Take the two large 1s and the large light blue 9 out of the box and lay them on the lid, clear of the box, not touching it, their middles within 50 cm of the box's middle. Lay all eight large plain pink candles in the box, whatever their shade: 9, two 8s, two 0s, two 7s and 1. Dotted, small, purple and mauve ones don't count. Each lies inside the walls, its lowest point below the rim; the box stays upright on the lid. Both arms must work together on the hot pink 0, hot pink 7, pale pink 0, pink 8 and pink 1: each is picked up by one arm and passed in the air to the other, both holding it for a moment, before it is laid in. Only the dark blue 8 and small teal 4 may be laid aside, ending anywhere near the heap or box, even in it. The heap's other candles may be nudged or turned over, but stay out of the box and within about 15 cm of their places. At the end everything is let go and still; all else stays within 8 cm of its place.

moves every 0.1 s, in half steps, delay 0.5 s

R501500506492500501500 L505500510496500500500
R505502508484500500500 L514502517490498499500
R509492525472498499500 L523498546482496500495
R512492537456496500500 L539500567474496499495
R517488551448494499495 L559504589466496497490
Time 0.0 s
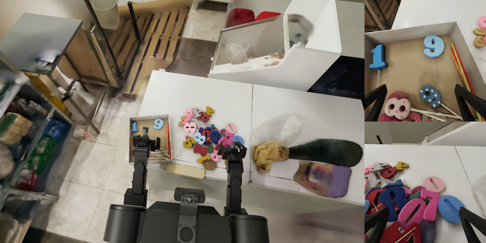C562 R568761356506534594600503492099e570774240 L454765367506564576600502491099e435773265

R521494554441494498495 L566512596460496498490
R521500554440498500490 L555532585470498497490
R520504556438500502492 L543550570478500498490
R520508558440516506500 L525562532484502500490
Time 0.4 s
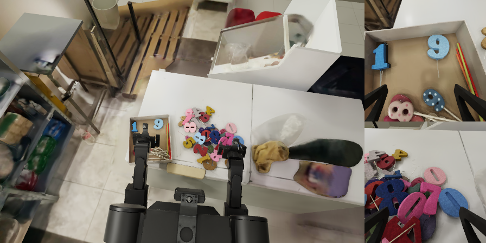C562 R568763358504552585600503493099e571774248 L454765372501571570600503495096e436772273

R565526544428530485500e728208671 L522548516490504499494
R575534543433558491500e616252655 L519518506e497496506
R573530545445576491500e533306635 L518506502e495496507
R573522545465582489500e484376600 L514500503
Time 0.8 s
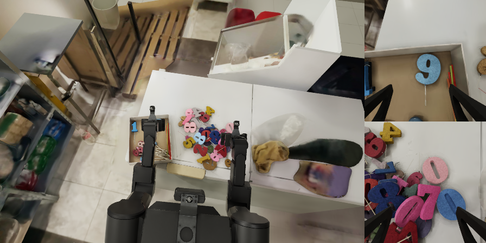C562 R568761368497581558600507496088e581764274 L461766389499583555600501500080e444765295

R557512545485574491500 L510500501
R519540532490560501500 L508500501
R503558530490550503500 L508500501
R510552519492530501500e458500526 L506500501
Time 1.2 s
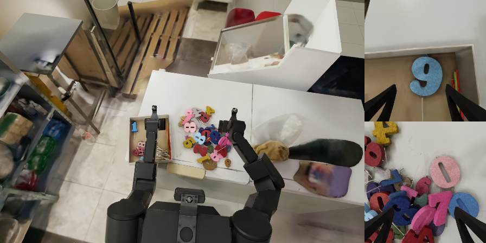C562 R567762377498596529597509476086e607732300 L463773392500587550600500499072e445764298

R515544509494514501500e485498510 L504500502
R520518502500504496500
R512504501
hold
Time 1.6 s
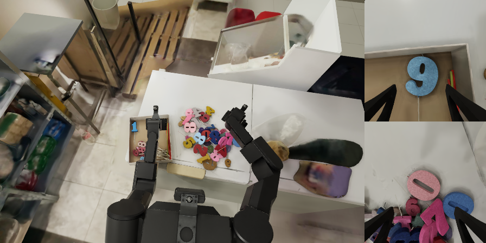C562 R576766385512598516574502433086e601719314 L465773392501587550600500499072e445764298

hold
hold
R502508500 L500506504
R502518502 L499514510
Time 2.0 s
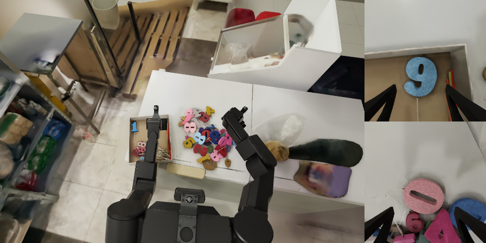C562 R578773387513598512568500426086e596719317 L465773392501587550600500498072e445764299

R504534502 L500526516
R504552500e488516499 L500536520
R498550496e486512501 L497534514
R502534498 L497528508
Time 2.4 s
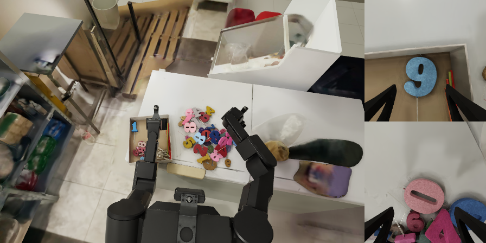C562 R578773387513598513568501426086e596720317 L465774393501587550600500498072e445764299

R500528496 L499520508
R495528494 L499516508
R495520494 L498510504
R496512496 L496504500
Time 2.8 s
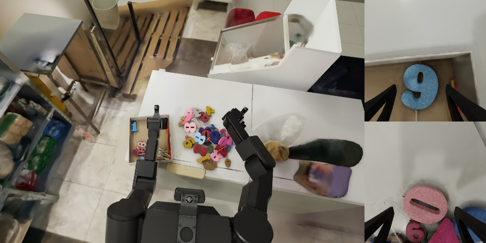C562 R579778389512598514567502426086e595721316 L465778396501586551600500498072e445763300

R496508496
R494508497
R494508497498498500495 L498500500500500500495
R494508497498498500495 L498500500500500500495
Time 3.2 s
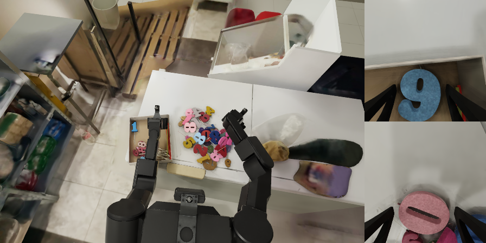C562 R580781389513598514568501426086e594723316 L465782398501587550600500498072e445763300

R496508496498500500490 L498500500500498500490
R498508496498500500490 L498500500500498500490e490498503
R500504498498500500490 L498500500500500500490e488498503
R500502498498500500490 L498500500500502502490
R500492500500500500495 L492490501500498502490
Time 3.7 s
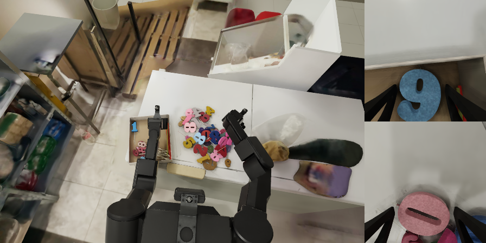C562 R580782389513598513568501427082e594723316 L465782398501587550600500498068e445763301

R500484500500500500495 L492478501500498502495
R500458502500498500495 L494444503502500502495
R504438504502498498505 L494416505504500502495
R511432511506498495500 L495412509508500501505
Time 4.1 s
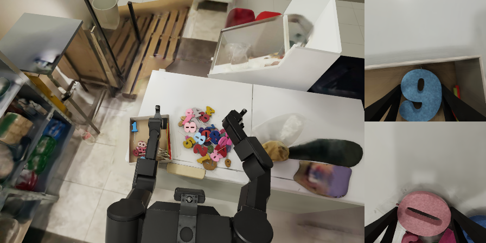C562 R579782389513598513568501427072e594723316 L466782398502587550600499497056e445762301

R514438515508498497500e523452508 L497428508508500501500
R511464509506498497500e517466504 L496466502
R513478505504498496500 L496486500
R512484503 L498492500
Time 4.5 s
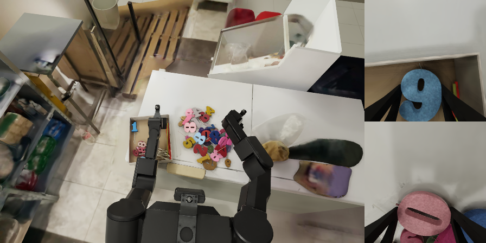C562 R578781387511599509567499426071e594722317 L466778397502588547600499498055e445762302

R511484505 L498492500
R511484505 L498492500
R511484505 L498492500
R509486505 L496494500
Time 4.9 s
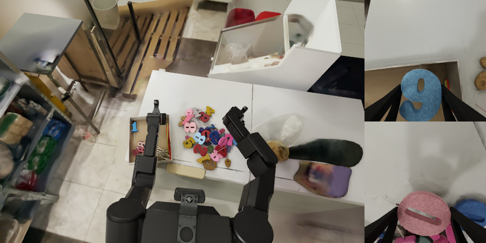C562 R578774388511599510568500426071e596716318 L466768398502587549600499498055e445760305

R504492504 L498496500
R502496502
hold
hold
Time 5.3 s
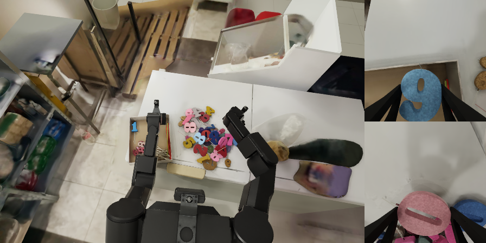C562 R578774388511599510568500426071e596715318 L466768398501587549600500497055e445759305

hold
hold
hold
L507500509
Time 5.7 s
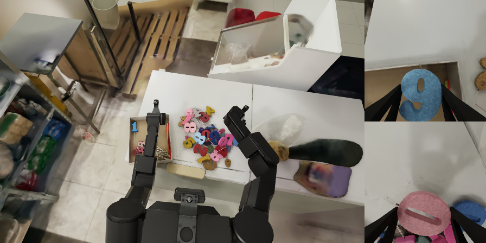C562 R579772388512599511568500426071e597715318 L465767398501587550600500498055e444759306

L514498521500498500500
L537496549500496498500
L559502569498496498500
L584506582494496499500
L601510587492498497500
Re502486504 L599528587492498497500
Re502486504 L587546584490496499500
R502496500 L565586546486498499500e544418556
L550612519486500497500
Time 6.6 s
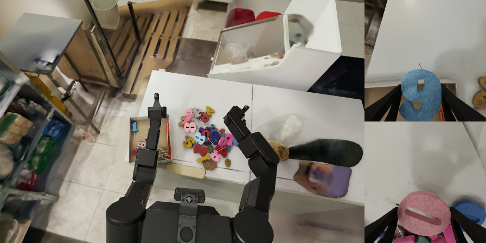C562 R579772388512599511568500426071e597714318 L467764409496585553600502504055e448752314

R496506498 L523606494486502503500
R498506496 L522588476484502500500
R498504496 L527554483492502497500
L529534489495502494500
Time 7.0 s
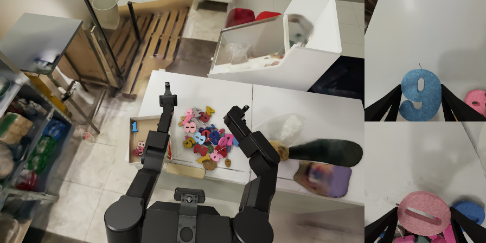C562 R579772388513599512568500427071e598713319 L482764428496583555600500507056e459737328

L531520489495502494500
L529514489495502494500
L529510491495502494500
L529510491495502494500
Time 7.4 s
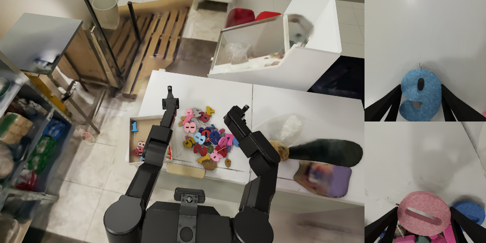C562 R579772388512599512568500427071e598713319 L482779430493585551600504508056e461730333

R492498499504496504500 L529508491497502494514
R483494496511494507500 L529506489497502494510
R463482490522486520500 L523496492498502496506
R444480481529480529500 L512486495
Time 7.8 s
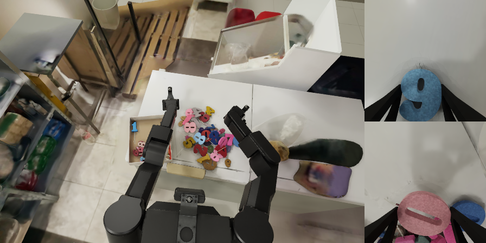C562 R579772388512599512568500426071e598713318 L483781430493586551600504508056e462729333

R429472477538474536500 L505456491497500494500
R417462476542470540500 L507430487497500492500
R415456474544470544500 L509414469489500473522
R421456474544472542500 L511410449479500454522e462534482
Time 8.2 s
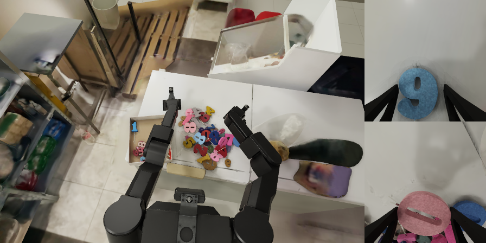C562 R578770389509598518570506429071e600715316 L485781430494586550600502507066e462729333

R429456473544474540500 L510428437476498442514e460538478
R431460473542476540500 L484448437477498452500
R431460475542476540500 L491464433473498446500
R427462475542474540500 L499468430470496445500
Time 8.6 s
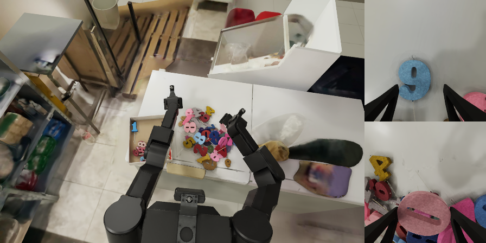C562 R564766385481589541576540448071e607729303 L489773425501590543600495507069e462732331

R419462474540474542500 L475474432472500463500
R425466475538476542500 L473474432474500462500
R427468477538476540500 L501472424471502451500
R432476481538476538500 L508476421469502451500e448530463
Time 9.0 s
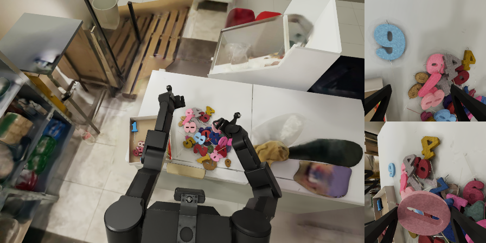C562 R550758380450564559568571481071e607744287 L497759411542588522589455511086e456737328

R433488491532480537500 L507476423469502451500e462538458
R434494498523482534500e425536509 L495474428469500453500
R449502511510490521500 L505474429469498451500
R466508521499500510500 L519474432473498450500
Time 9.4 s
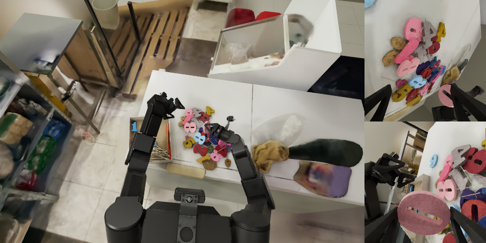C562 R534747374424526559545587520071e601755278 L499751397574567504564428526086e438738326

R488508517 L532486453485500469500e514538462
R495506511 L543492470494502482500e509516485
R495500509 L519504490
R493500509 L503502494
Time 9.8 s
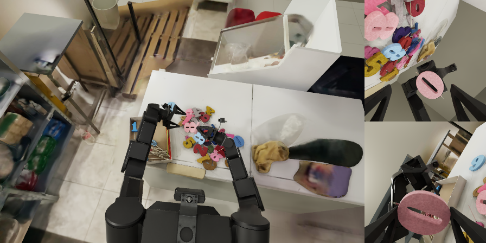C562 R520741370412493548519586547071e592761276 L502745381593535489536418544086e434745319

R495500507 L500504496
L500504496
L500504496
L500504496
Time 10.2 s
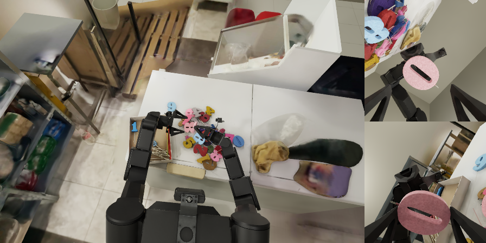C562 R518742371413492548517587546071e588762277 L507742373598514488519417553086e435753312

L500506498
L500506498
L500504498
L498504498
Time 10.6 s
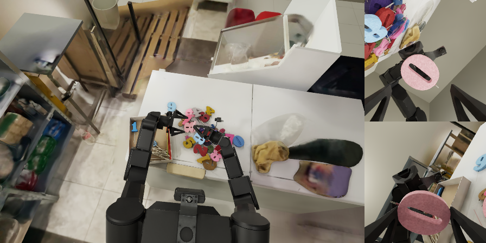C562 R518742372413491548517587546071e587762278 L507741373598514487519417553086e435752312

hold
hold
hold
hold
L510500499
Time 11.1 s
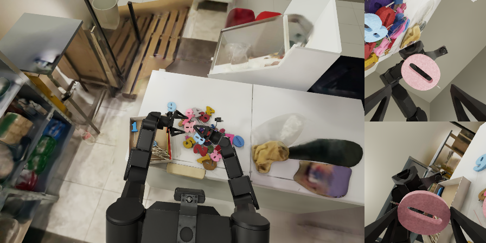C562 R517742372413491548517587546071e587762278 L508742373598514487519417553086e435753312

L518502496500498502500
L534504495500496502500
L551504489500496498500e516506498
L553502487e512502501
L533506491
L520504498
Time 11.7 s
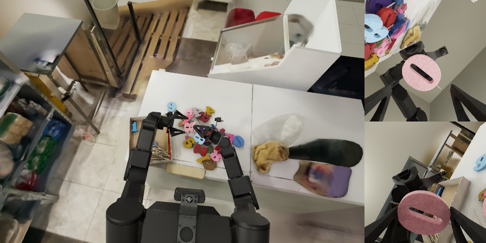C562 R517742372413491548517587546071e587762278 L508742373598515488519417553086e436753312

L522502498
L520500496
L512502499e500496504
L506502501e496496504
